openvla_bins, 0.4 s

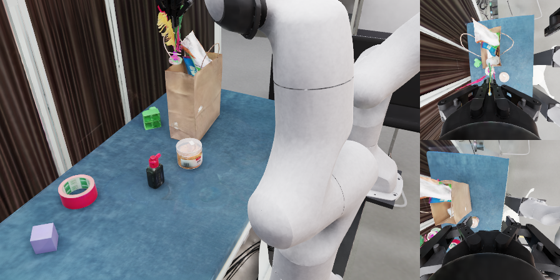R 134 -317 1113, 1 82 57, 92 21 -33, 85. L -104 -338 1069, -4 70 71, 86 38 -33, 3. Camera 764, -2 -82 -57

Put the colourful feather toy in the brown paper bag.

128 128 128 128 128 128 255 141 110 165 133 150 149 0
